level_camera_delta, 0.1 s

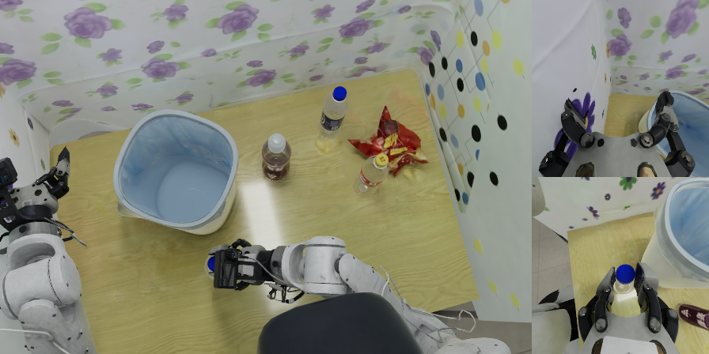R -107 1013 87, -89 45 6, 4 -5 100, 34. L -419 819 250, -32 28 90, 94 -1 34, 120. Camera 1279, 0 97 26, 100 0 0

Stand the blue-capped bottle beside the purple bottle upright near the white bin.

R467500480499494500482
